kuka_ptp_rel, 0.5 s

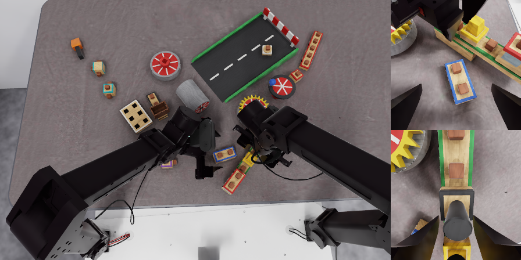R joints 35 92 59 -56 1 76, 223 -149 47, 1 0 -100, -66 -75 0, 44. L joints -44 101 55 -9 31 38, 229 -40 52, -2 -72 -70, -100 2 1, 91. Camera 76 32 765, 30 -1 -95, -5 -100 0

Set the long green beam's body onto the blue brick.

R: PTP_REL {A1 -2.18, A2 -3.55, A3 9.00, A4 -11.06, A5 0.08, A6 -2.63}
R: GRIP(44.3)
L: PTP_REL {A1 -0.90, A2 1.00, A3 4.40, A4 -4.89, A5 -1.29, A6 -2.17}
L: GRIP(53.9)
